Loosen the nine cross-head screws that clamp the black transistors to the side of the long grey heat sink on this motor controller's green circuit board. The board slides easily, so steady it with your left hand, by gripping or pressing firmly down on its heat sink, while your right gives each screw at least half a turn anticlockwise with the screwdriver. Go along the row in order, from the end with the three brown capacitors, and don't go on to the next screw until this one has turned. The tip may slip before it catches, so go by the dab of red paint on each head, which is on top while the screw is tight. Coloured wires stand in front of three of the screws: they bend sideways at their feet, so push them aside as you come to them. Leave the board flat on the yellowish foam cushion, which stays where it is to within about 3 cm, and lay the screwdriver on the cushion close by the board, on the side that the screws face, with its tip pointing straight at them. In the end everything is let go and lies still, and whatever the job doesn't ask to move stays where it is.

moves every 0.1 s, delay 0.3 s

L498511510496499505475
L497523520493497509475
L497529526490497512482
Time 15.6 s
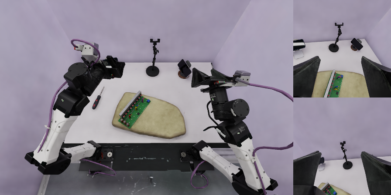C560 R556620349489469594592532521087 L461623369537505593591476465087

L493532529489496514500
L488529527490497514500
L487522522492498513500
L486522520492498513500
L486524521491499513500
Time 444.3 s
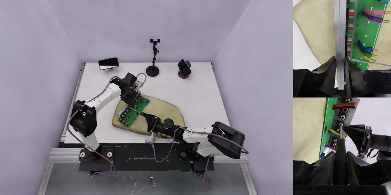C560 R499714342415529543465407494024 L469722371516596522579501439017

R515519490493502497490 L490539456476500509490
R516525488492501496490 L490539457476500509490
R516524488491501497490 L490539457476500509490
R515522487491501497490 L490539457476500509490
R515521487491501498490 L490539456476500509490
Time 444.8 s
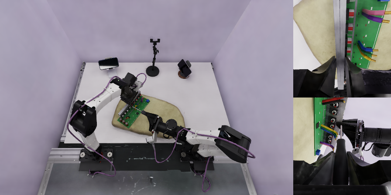C560 R501710341414523545471404495024 L469722371516596522579501439017

R515521487491501497490 L490539456477500509490
R515523488491501497490 L490539456477500509490
R515524488491501497490 L490539457476500509490
R515525488491501497490 L490539458476500509490
R516525487491501496490 L490539457476500509490
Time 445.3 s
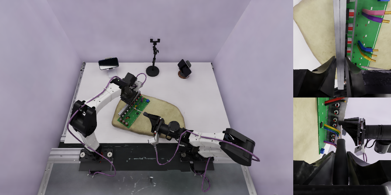C560 R504710339414523545475403499024 L469722371516596522579501439017

R515523488492501497490 L490539457476500509490
R514522489492501497490 L490539456476500509490
R513524493491501497490 L490539457476500509490
R513524497491501496490 L490539456477500509490
R513523500490501497490 L490539456476500509490
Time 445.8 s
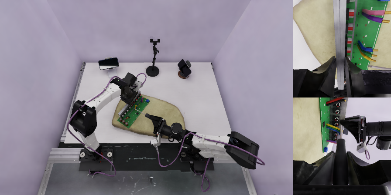C560 R507710337413521545478403504024 L469722371516596522579501439017

R514522501490501498490 L490539457476500509490
R513522502490501499490 L490540457476500509490
R512522500489500499490 L490539457476500509490
R511521499489499499490 L490539457477500509490
R510520499489499500490 L490539457477500509490
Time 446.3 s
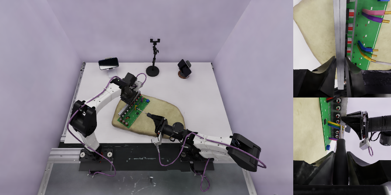C560 R509711339414522547480402509024 L469722371516596522579501439017

R510519498490498500490 L490539457476500509490
R509519498490498500490 L490539457476500509490
R509519498490498500490 L490539457476500509490
R509519497489498500490 L490539457476500509490
R508518497489499501490 L490539457476500509490
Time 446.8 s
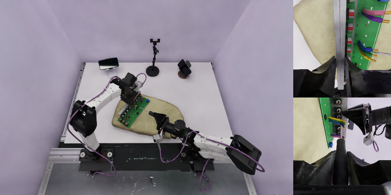C560 R512712342415522547484403516024 L469722371516596522579501439017

R508518498489499501490 L490539457476500509490
R508517498489499501490 L490539456477500509490
R508517499489499501490 L490539456477500509490
R508516499489498501490 L490539457476500509490
R507516498490498501490 L490540457476500509490
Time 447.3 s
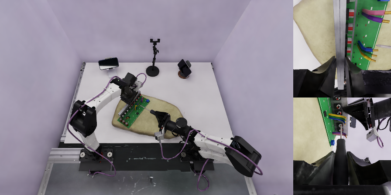C560 R514713345415521548488403523024 L469722371516596522579501439017

R504515497478502511490 L490539457476500509490
R501514494465505520490 L490539457477500509490
R500513493455509528490 L490539457477500509490
R502510494450511532490 L490539457476500509490
R502510494448512534490 L490540457476500509490
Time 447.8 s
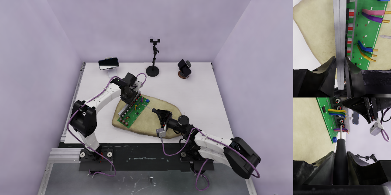C560 R516714347415520548498407536024 L469722371516596522579501439017

R503511495446513534490 L490539458476500509490
R502511494446513535490 L490539457476500509490
R502511495445514535490 L490539457477500509490
R500510497458511526490 L490539456476500509490
R498511500470508517490 L490539457477500509490
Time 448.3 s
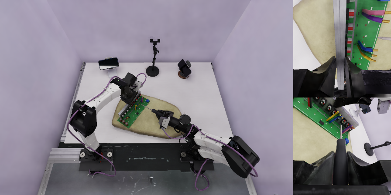C560 R517715347415513552538446575024 L469722371516596522579501439017

R496510502481505510490 L490539458477500509490
R495507504488504506490 L490539457477500509490
R494502505492503505490 L490539457476500509490
R493499506494502505490 L490540458476500509490
R493499505495502504490 L490539457476500509490
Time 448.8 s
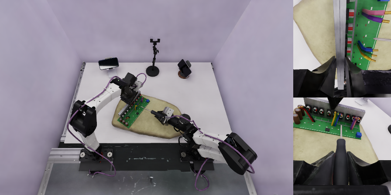C560 R515718347418514555553485583024 L469722371516596522579501439017

R492501504495502504490 L490539457476500509490
R493501504495501503490 L490539457477500509490
R491501503495501503490 L490539457476500509490
R491502503495501503490 L490539457476500509490
R491502503495501503490 L490539458477500509490
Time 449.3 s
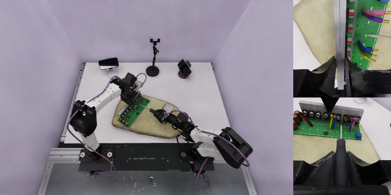C560 R513718349419513557556491582024 L469722371516596522579501439017

R492503503494501503490 L490539456476500509490
R493502499495501503490 L490539457477500509490
R493501494495501503490 L490539457476500509490
R493502490495501503490 L490539457476500509490
R494503489495501502490 L490539458477500509490
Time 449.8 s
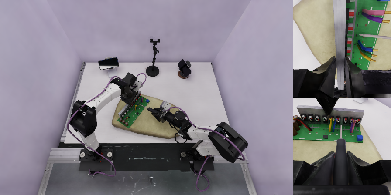C560 R510718352419513558558497581024 L469722371516596522579501439017

R495504490495501502490 L490539457476500509490
R496504490495502502490 L490539457476500509490
R496504490495502502490 L490539457476500509490
R497504489495502502490 L490540456476500509490
R497504489494502502490 L490539457476500509490
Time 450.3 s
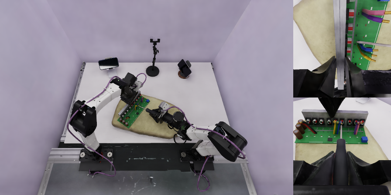C560 R507718349419512557558501581024 L469722371516596522579501439017

R497504487494501502490 L490539457476500509490
R497504487494501502490 L490539457477500509490
R497504487495500502490 L490539456477500509490
R497505487494501502490 L490539457477500509490
R497506486494500502490 L490540458476500509490
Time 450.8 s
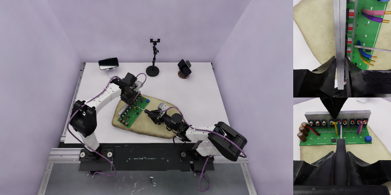C560 R505717347420512559560506580024 L469722371516596522579501439017

R496506484494500502490 L490540458476500509490
R495506483494499502490 L490539458477500509490
R495506482494498502490 L490539457477500509490
R494506481494497502490 L490538457477500509490
R493506480494497502490 L490539458476500509490
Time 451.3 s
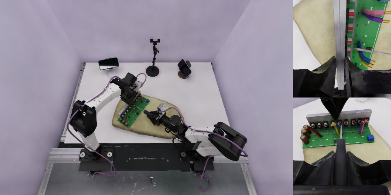C560 R503717345423512562563509577024 L469722371516596522579501439017

R492506479494496502490 L490540458476500509490
R492506478493496502490 L490540457476500509490
R492506478493495502490 L490539456476500509490
R494506481493494503490 L490538457477500509490
R497505485493494503490 L490538457477500509490
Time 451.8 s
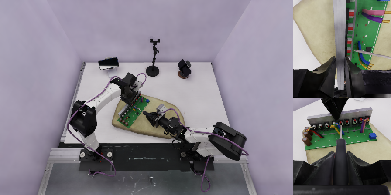C560 R502717343425512565566513574024 L469722371516596522579501439017

R499505488492493503490 L490539457476500509490
R501505490492493503490 L490539457476500509490
R502505492492493503490 L490540458476500509490
R502505492492494503490 L490539457476500509490
R503507494492495502490 L490539457477500509490
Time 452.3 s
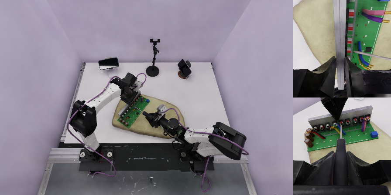C560 R502717343425512566567518572024 L469722371516596522579501439017

R505507495493495502490 L490539457477500509490
R506507497493496501490 L490539457477500509490
R507507498493497501490 L490539458477500509490
R507507498493498501490 L490539458476500509490
R507507498493498501490 L490539458476500509490
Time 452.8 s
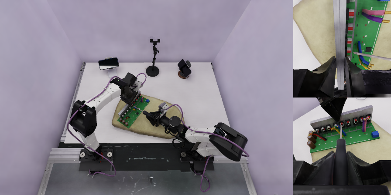C560 R503716344424511563564525573024 L469722371516596522579501439017

R506508497480502510490 L490540457476500509490
R505508496468506519490 L490539457476500509490
R504509495458509526490 L490539457477500509490
R503509495452512530490 L490539457477500509490
R502510497456511527490 L490539457477500509490
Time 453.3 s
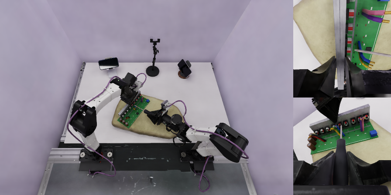C560 R504716346424512564563539567024 L469722371516596522579501439017

R501511499462510523490 L490539458477500509490
R499510501474506515490 L490540458476500509490
R497511501483504508490 L490539458476500509490
R496510502490502503490 L490539457477500509490
R496508501494501501490 L490539457477500509490
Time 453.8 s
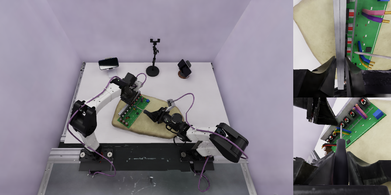C560 R503716345427517567549580534024 L469722371516596522579501439017

R496507502496500501490 L490539457477500509490
R496506502497500500490 L490540458476500509490
R500500500500500500490 L490539458476500509490
R500500500 L491539457476500509490
R501500500 L491539456477500509490
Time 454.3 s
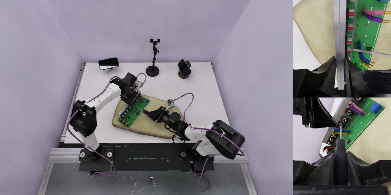C560 R502718346428519567547584527024 L469722371516596522579501439017

R502500499 L490539456476500509490
R502500498 L490539456476500509490
R503500497 L491539457476500509490
R503500497 L491539457476500509490
R505499496 L491539457476500509490
R508497495499498499490 L490539456476500509490
R508497495 L490539456477500509490
R509500495500498498490 L490539456477500509490
R508507492500497495490 L491539457476500509490
R508512490504496490490 L491539457476500509490
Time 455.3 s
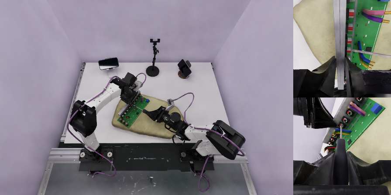C560 R503715346428517567546584528024 L469722371516596522580501439017

R510512489508495487490 L491539457476500509490
R508513488513493484490 L490539456476500509490
R506517487516492481490 L490539456476500509490
R505520487522490475490 L490539456476500509490
R505519488528489471490 L490539456476500509490
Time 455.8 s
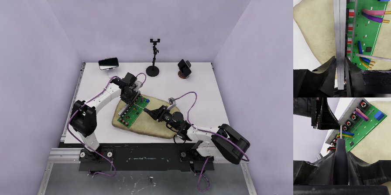C560 R504712346427513567548579537024 L469722371516596522580501439017

R504517488534487469490 L491539456476500509490
R503515488536486468490 L491539456476500509490
R502514488533487471490 L491539456476500509490
R502512489530488474490 L490539456476500509490
R502511490509494490490 L490539456476500509490
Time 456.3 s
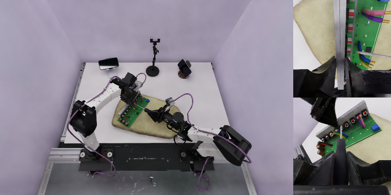C560 R505714346424512564562547564024 L469722371516596522580501439017

R503510491489501504490 L490539456476500509490
R504509492472506516490 L490539456476500509490
R504510493462509523490 L491539456476500509490
R506511494457511526490 L491539456476500509490
R506512494454512528490 L491539457476500509490
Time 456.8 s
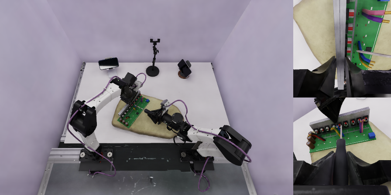C560 R505714346422513562562533572024 L469722371516596522580501439017

R505514495458511525490 L490539456476500509490
R503515496463509521490 L490539456476500509490
R502517497473506513490 L490539456477500509490
R501518498482504506490 L490539456476500509490
R500517498488502502490 L491539457476500509490
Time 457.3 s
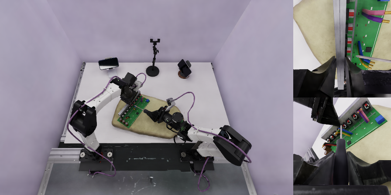C560 R504713345426515565551576540024 L469722371516596522580501439017

R499514499493501500490 L491539457476500509490
R499511499495500499490 L491539457476500509490
R498509500496500499490 L490539456476500509490
R498507500497500499490 L490539456476500509490
R497507500 L490539456477500509490
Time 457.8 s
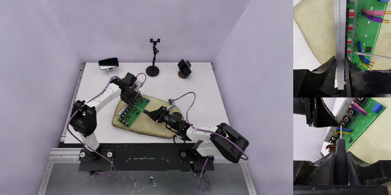C560 R503716345427519566547584527024 L469722371516596522580501439017

R497507500 L490539456477500509490
R497506501 L491539457476500509490
R496506501 L491540457476500509490
R496505501 L491539457476500509490
R500500500500500500490 L490539456476500509490
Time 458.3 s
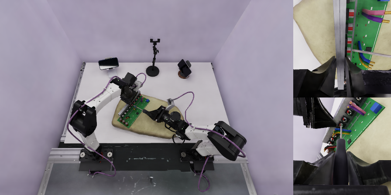C560 R502717346428520566548584526024 L469722371516596522580501439017

L491539456477500509490
L491539456476501509490
L491539457477501509490
R504499498 L491539457476500509490
R506499496 L491539456476500509490
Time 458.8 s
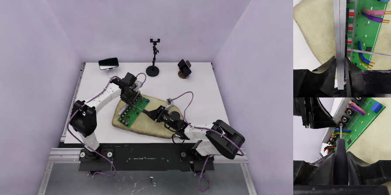C560 R502717346427520566547584526024 L469722371516596522580501440017

R506499496 L491539457477501509490
R507500495502499499490 L490539456476501509490
R507501494503499498490 L491539456476501509490
R508503492507497494490 L491539457476500509490
R510506490510496490490 L491540456476501509490
R509511489514494485490 L491539456476501509490
R507515489517493481490 L490539456476500509490
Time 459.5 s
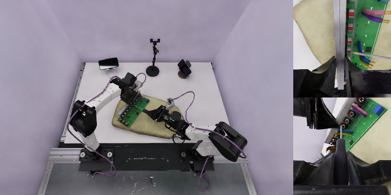C560 R502714346427517566546584529024 L469722371516596522580501440017

R505519490523491476490 L491539456477501509490
R504520490529489471490 L490539456476501509490
R503518489534487468490 L491539457476501509490
R502516488538485467490 L491540457476501509490
R501513489535486471490 L491539456476500509490
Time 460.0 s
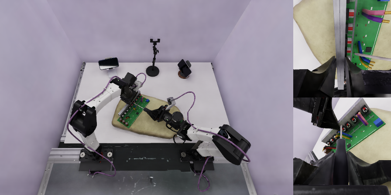C560 R504713347427513567557565550024 L469722371516596522580501440017

R501510489531487474490 L490539456477500509490
R501509490509494491490 L491538456477501509490
R502510491489500505490 L491539456477501509490
R503510493472506517490 L491539457476500509490
R504511494462509523490 L491539457476501509490
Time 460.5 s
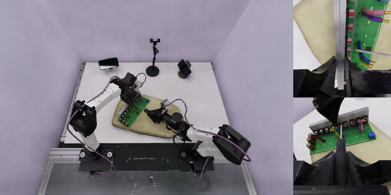C560 R504714347422512562563523574024 L469722371516596522580501440017

R504512494457511526490 L491540457476501509490
R505514495454512528490 L491540456476501509490
R503515496458511525490 L490539456476500509490
R502516497463509521490 L491539456477501509490
R501517498474506513490 L491539457477501509490
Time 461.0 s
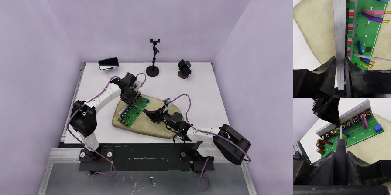C560 R503714345425514565558561554024 L469722371516596522580501440017

R500518499482503507490 L491539457477500509490
R499517499489501502490 L491539457476500509490
R499514499493501500490 L491539457477501509490
R498511500495500500490 L491539457477500509490
R497508500496500500490 L491539456476500509490
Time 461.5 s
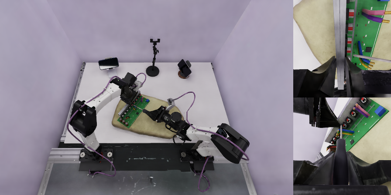C560 R502715345427518566547583529024 L469722371516596522580501440017

R496508501497500500490 L491540457476500509490
R496507501 L491540457476501509490
R496507501 L491539456477501509490
R500500500500500500490 L491539457477501509490
L491538457477501509490
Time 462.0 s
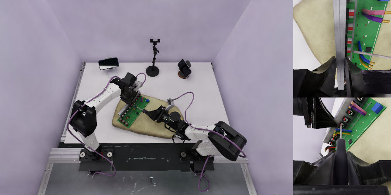C560 R502716346428519566547584527024 L469722371516596522580501440017

R501500499 L491539457476501509490
R502500499 L491539457476501509490
R503500498 L491540456476501509490
R502500498 L491539456476501509490
R505499497 L491539456477501509490
R507500497499498500490 L491539456477501509490
R508501496 L491539456476501509490
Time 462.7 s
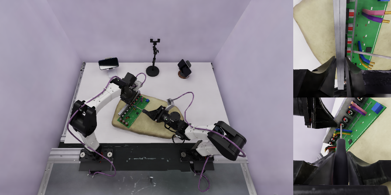C560 R502716346428519567547584527024 L469722371516596523580501440017

R508505495499497497490 L491539457476501509490
R507509492500496495490 L492539457476501509490
R508513490504495491490 L491539456476501509490
R509514489508494487490 L491539456476501509490
R508519489512493484490 L491539456477501509490
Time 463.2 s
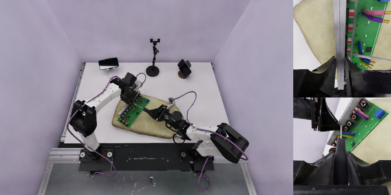C560 R503712347427515567545584530024 L469722371516596523580501440017

R506524489513493482490 L491539456476501509490
R505527490511493484490 L491539456476501509490
R503523491518491480490 L491539457476501509490
R503519492526489476490 L491539456476501509490
R502516491533487472490 L491539456477501509490
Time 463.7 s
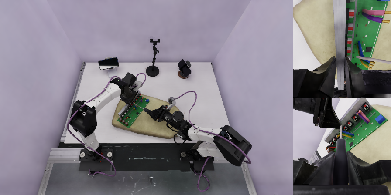C560 R504713346426514566552573543024 L469722371516596522580501440017

R502514491537486470490 L491539456477501509490
R499513488534486472490 L491539456477501509490
R497512486531487475490 L491539457477501509490
R498511488509494491490 L491539457476501509490
R500510491489501505490 L491539457476501509490
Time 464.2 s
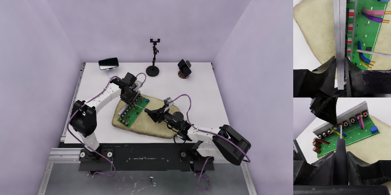C560 R505715347423513562562537569024 L469722371516596522580501440017

R503510494472507517490 L491539457476501509490
R503511494462509523490 L491539456476501509490
R504512494457511526490 L491539456476501509490
R504514493454511528490 L491539456476501509490
R503517496457510524490 L491539456476501509490
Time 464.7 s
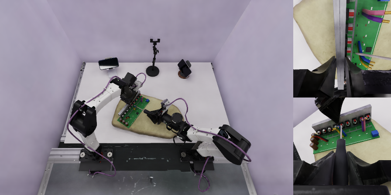C560 R504714345423513562561542567024 L469722371516596523580501440017

R503519499462508520490 L491539456476501509490
R502520500472505512490 L491539456477501509490
R501519500481503506490 L491539456477501509490
R499515499489501503490 L491539456477501509490
R498513499493500501490 L491539457476501509490
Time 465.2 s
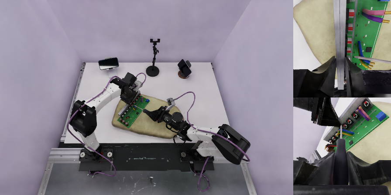C560 R503714345426516566549580534024 L469722371516596523580501440017

R497511500495499500490 L491539457476501509490
R497509500496499499490 L491539457476501509490
R496507500497499499490 L491539456476501509490
R496507500497498500490 L491539456476501509490
R495508500497499499490 L491539456476501509490
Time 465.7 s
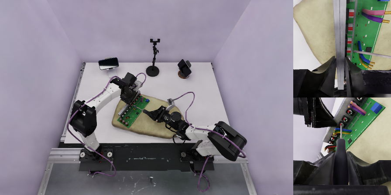C560 R502717346427519566547584527024 L469722371516596523580501440017

R495508500497499499490 L491539456476501509490
R500500500500500500490 L491539456477501509490
R500500500 L491538456477501509490
R501500499 L491539456477501509490
R501500498 L492539457476501509490
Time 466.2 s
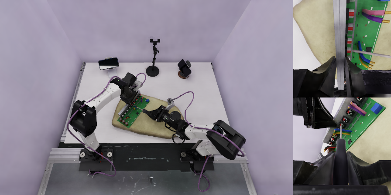C560 R502717347427519566547584527024 L469722371516596523580501440017

R502500498 L491539457476501509490
R502500498 L491539457476501509490
R504499497 L491539456476501509490
R507498495 L491539456476501509490
R507499495 L491539456476501509490
R507503494500499497490 L491539456477501509490
R508510492500498495490 L491539456477501509490
R509515491503497490490 L491539456477501509490
R510516490508495487490 L492539457477501509490
R509520490512494483490 L491539457476501509490
R506525489515492480490 L491539457476501509490
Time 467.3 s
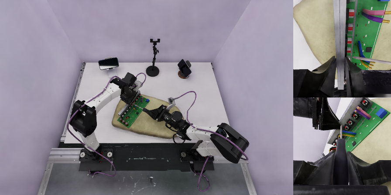C560 R503712346426514566545584532024 L469722371516596523580501440017

R505525490522490476490 L491539457476501509490
R504522490529488472490 L491539456476501509490
R504519491534487470490 L491539456476501509490
R502517491538486469490 L491539456476501509490
R500515488534486472490 L491539456476501509490
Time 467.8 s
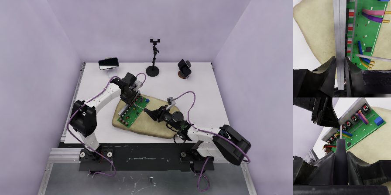C560 R504713346425514565556565552024 L469722371516596523580501440017

R497514486531487475490 L491539456477501509490
R499515487508494490490 L491539456477501509490
R501515490488501504490 L491539456477501509490
R504516493470507515490 L492539457476501509490
R504516493461509521490 L491539457476501509490
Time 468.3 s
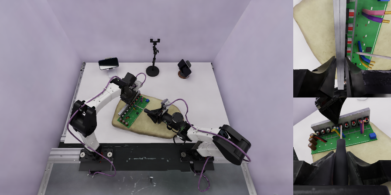C560 R504714346421511560561524576024 L469722371516596523580501440017

R504517494455511525490 L491539457476501509490
R504518493453511526490 L491539456476501509490
R503518495457510524490 L491539456476501509490
R503519498462508520490 L491539456476501509490
R502519499473505513490 L491539456477501509490
